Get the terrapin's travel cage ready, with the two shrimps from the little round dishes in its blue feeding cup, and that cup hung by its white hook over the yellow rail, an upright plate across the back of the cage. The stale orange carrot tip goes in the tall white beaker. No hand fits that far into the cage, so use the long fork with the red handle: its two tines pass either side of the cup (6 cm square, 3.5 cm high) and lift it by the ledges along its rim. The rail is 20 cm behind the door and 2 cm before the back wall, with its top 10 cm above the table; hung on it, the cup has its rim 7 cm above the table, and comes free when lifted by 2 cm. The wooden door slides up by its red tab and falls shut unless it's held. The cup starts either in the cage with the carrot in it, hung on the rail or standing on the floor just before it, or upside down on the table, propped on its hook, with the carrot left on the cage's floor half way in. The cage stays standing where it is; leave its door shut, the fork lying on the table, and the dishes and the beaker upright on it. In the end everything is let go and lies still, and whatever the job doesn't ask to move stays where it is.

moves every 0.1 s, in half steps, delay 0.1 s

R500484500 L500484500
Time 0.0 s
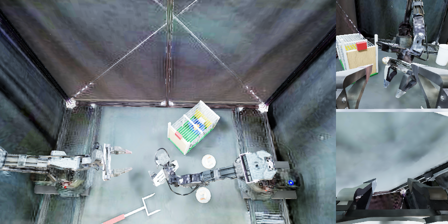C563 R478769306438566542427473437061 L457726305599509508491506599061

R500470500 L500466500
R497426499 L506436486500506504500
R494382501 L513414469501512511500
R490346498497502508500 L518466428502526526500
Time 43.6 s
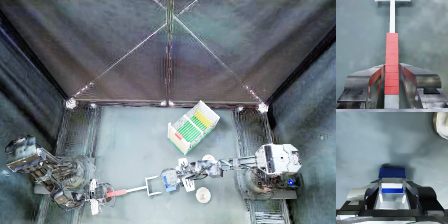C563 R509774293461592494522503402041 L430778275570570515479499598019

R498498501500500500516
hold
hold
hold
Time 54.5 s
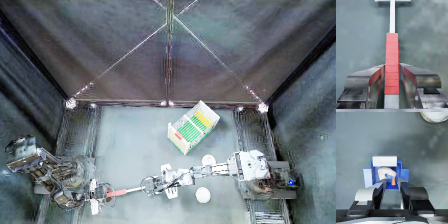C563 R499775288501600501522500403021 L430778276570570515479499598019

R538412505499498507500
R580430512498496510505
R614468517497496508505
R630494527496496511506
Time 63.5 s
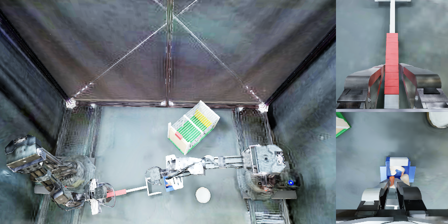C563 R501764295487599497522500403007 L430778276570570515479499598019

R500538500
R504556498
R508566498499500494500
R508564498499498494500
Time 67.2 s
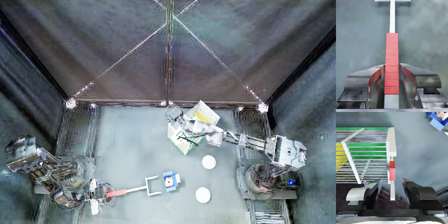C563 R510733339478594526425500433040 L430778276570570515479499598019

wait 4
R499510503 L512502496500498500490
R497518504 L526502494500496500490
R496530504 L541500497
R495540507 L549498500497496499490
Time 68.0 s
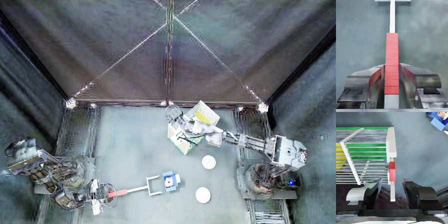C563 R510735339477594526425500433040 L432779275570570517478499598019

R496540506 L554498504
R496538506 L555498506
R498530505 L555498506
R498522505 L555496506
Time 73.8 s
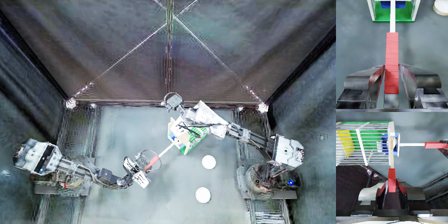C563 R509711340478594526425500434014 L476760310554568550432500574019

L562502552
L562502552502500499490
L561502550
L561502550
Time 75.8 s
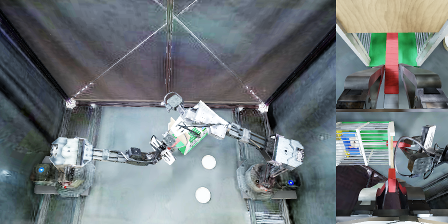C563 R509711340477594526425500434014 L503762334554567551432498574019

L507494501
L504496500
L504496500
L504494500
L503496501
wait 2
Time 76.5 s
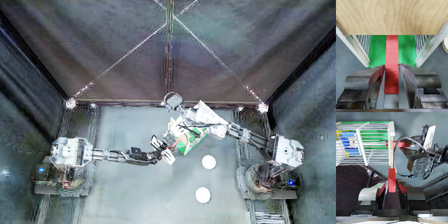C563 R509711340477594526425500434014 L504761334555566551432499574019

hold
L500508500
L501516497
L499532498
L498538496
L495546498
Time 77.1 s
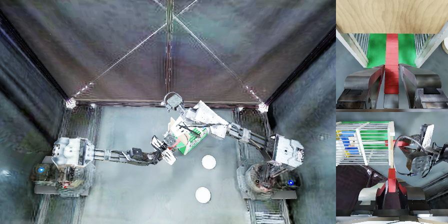C563 R509711340477594526425500434014 L505764334555566551432500573019

L493548499
L492550497
L490550498
L476538483
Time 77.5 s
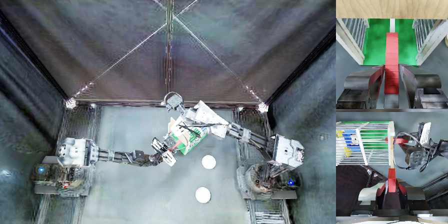C563 R509711340477594526425500434014 L506769333556566551432501574019

L459528471
L448518459
L446502451
L448494450
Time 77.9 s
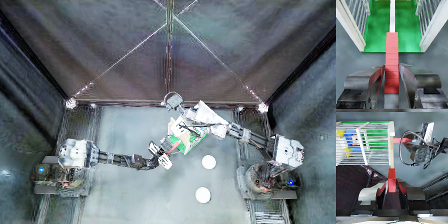C563 R509711340477594526425500434014 L500774330554567551432499573019

L445496452
L442494451499500503490
L440496447
L431492443
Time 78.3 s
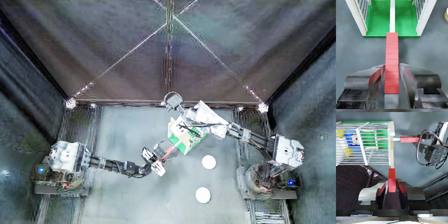C563 R509711340477594526425500434014 L492773322554567551432499574019

L424488437496500502490
L420486435
L418486434
L416488435500500504490
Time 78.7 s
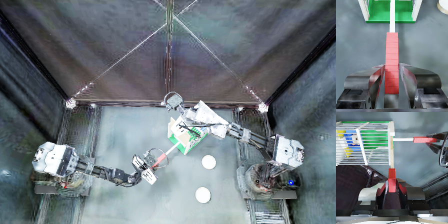C563 R509711340477594526425500434014 L481770311555568549433501574019

L415488437
L415490437498498505490
L414492440498498505490
L407502430500502504490
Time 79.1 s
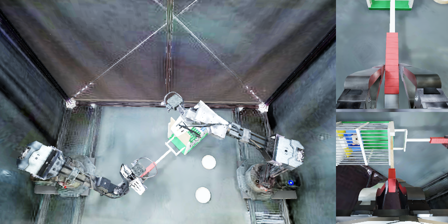C563 R509711340477594526425500434014 L468766299554568549432501574019

L397514424501504506490
L391526416503508505490
L388532415503508505490
L386536416504508504490
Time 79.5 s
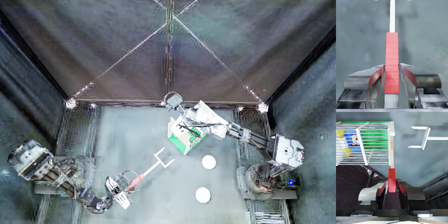C563 R509711340477594526425500434014 L453766284555570546435502576019

L390536419506508504490
L387540422509510504490
L387538422507510505490
L395538425506508504490
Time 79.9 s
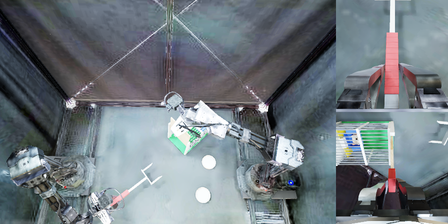C563 R509711340477594526425500434014 L435771267558570542439502580019

L403540428507508501490
L436546461507504501490
L465548488507502501490
L488536508506498499490
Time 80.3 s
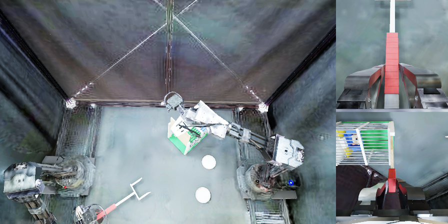C563 R509711340477594526425500434014 L421778254559571539444501583019

L495524512
L497518513
L496518513
L496514513
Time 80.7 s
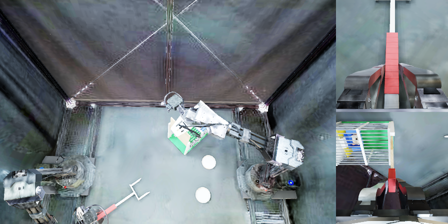C563 R509711340477594526425500434014 L420781254559570540443501582019

L496508513
L496506513
L496506513
L496506513
L496504513
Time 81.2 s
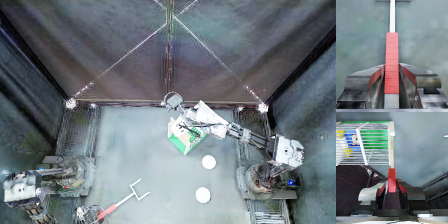C563 R509711340477594526425500434014 L420782254559570540443501582019

L496504513
L497502513
L499502512
L500500509
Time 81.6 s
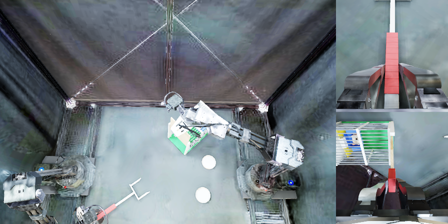C563 R509710340477594526425500434014 L420783255559570541443500582019

L500500504
hold
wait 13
L500500500500500500532
L501500502501500502532
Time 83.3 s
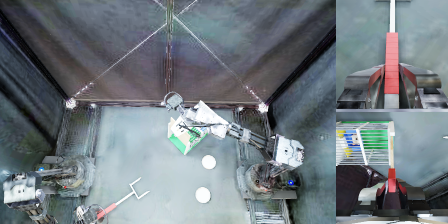C563 R509710340477594526425500434014 L420783255559569541443500582022

L500500500500500500525
L500500500500500500506
hold
hold
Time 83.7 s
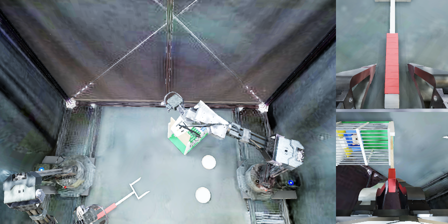C563 R509710340477594526425500434014 L420783255559569541443500582050

hold
R500516500 L498484501
R500528500 L498470501
R500548500 L500444500
R500560500 L500426500
R500558500 L499428498
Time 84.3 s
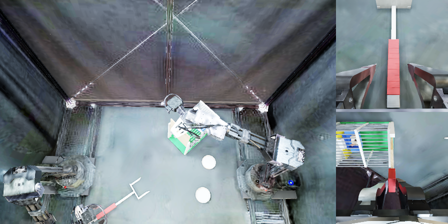C563 R509716340477594526425500434014 L420775257559569542443499582050

R502566499 L502438495
R502574499 L501448493
R502582499 L502466490
R500586500 L501482488
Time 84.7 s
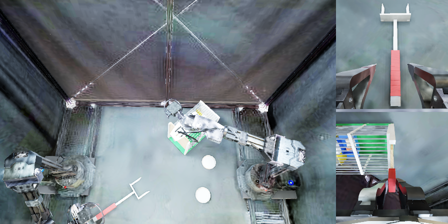C563 R509726340478594526425500434014 L420767257559569543443498582050

R502580499 L501492488
R500576500 L501494488
R500562500 L503496487
R500548500 L503496487
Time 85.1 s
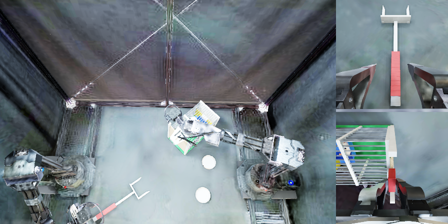C563 R509738340477594526425500433014 L420766257559569543442499582050

R501534497 L502496490
R501522497 L502498495
R501516497499500498527
R501514497499500498527
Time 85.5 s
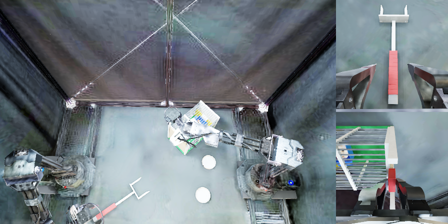C563 R509741340477594526425500434016 L420765256559569542442499582050

R501514497497500499521
R497516486496498497505
R499514485
R500510487
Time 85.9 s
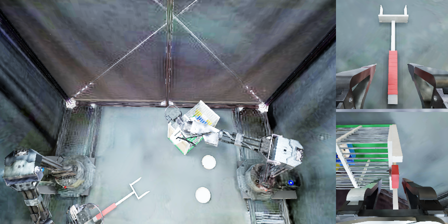C563 R509742342477594527424501435040 L420765256559569542443500582050

R498506487
R498490492
R498476496
R497446499
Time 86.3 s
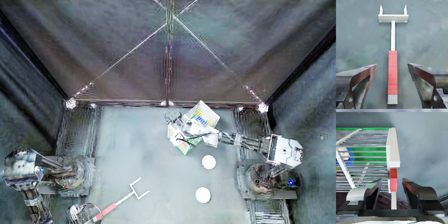C563 R510742340480595525425501434040 L420765256559569542443500582050

R494418501
R492412502
R494404501501498506500
R496400500501498506500
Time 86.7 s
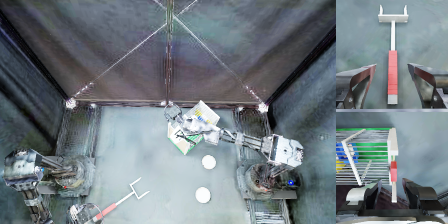C563 R510732340481595525424502435040 L420765256559569541443500582050

R496392502504498507500
R497416504504498507500
R522438487503498505500
R545454473
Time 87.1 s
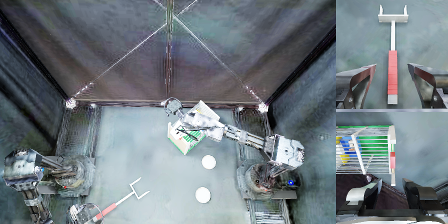C563 R510721340480595525424501435040 L420765256559569541443500582050

R552460465
R538474474
R530496483
R527512487
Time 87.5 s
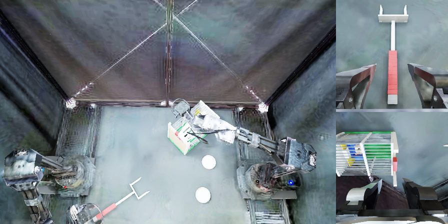C563 R517716335478594525425500434040 L420765256559569541443500582050

R523516488
R517514489
R513510491
R509508496
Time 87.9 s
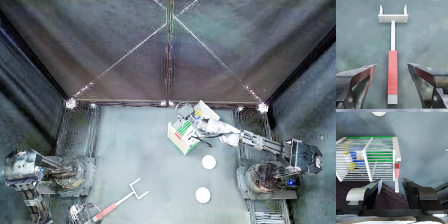C563 R521720333478594525425500434040 L420765256559569541443500582050

R504508498
R500512500
R500512500
R500508500
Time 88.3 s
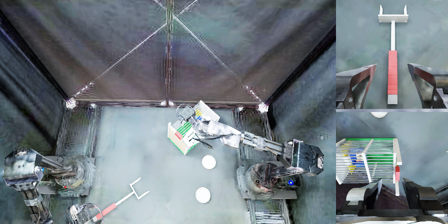C563 R522722333478594525425500434040 L420765256559569541443500582050

hold
hold
R500494500
R500494500
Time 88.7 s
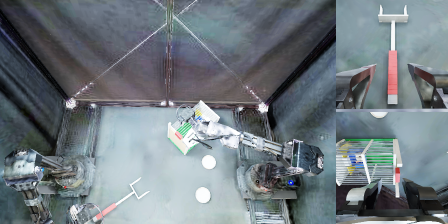C563 R522723332478594525425500434040 L420765256559569541443500582050

hold
hold
hold
hold
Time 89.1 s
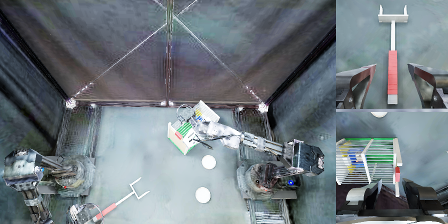C563 R522723332478594525425500434040 L420765256559569541443500582050

hold
hold
hold
hold
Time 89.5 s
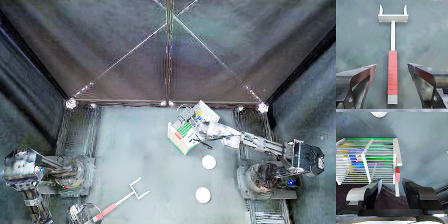C563 R522723332478594525425500434040 L420765256559569541443500582050

hold
hold
hold
hold
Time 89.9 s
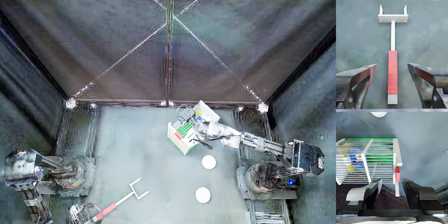C563 R522723332478594525425500434040 L420765256559569541443500582050

hold
hold
hold
hold
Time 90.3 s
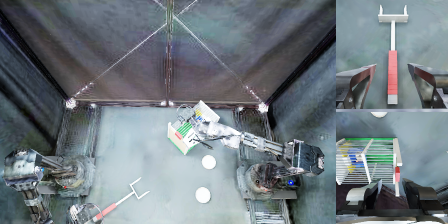C563 R522723332478594525425500434040 L420765256559569541443500582050

done
